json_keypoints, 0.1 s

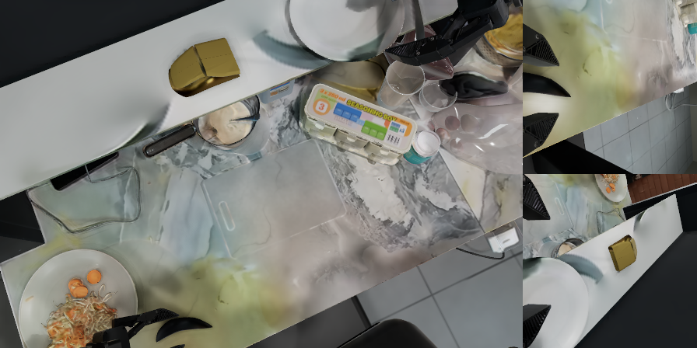R 474 -297 436, 36 68 -64, 88 -47 -1, 92. L 190 225 61, -14 -75 -65, -98 18 1, 55. Camera 215 20 1021, 21 -10 -97, -41 -91 0
{"right": {"points": [431.3, -378.4, 512.6, 425.1, -270.5, 435.9, 523.9, -323.6, 435.3]}, "left": {"points": [207.6, 315.1, 139.0, 153.5, 231.9, 61.7, 227.5, 218.3, 61.3]}}

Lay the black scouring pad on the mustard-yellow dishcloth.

{"right": {"points": [431.2, -378.4, 512.4, 424.9, -270.4, 435.9, 523.9, -323.5, 435.2]}, "left": {"points": [209.2, 315.3, 131.6, 155.1, 232.1, 54.3, 229.6, 218.4, 54.0]}}
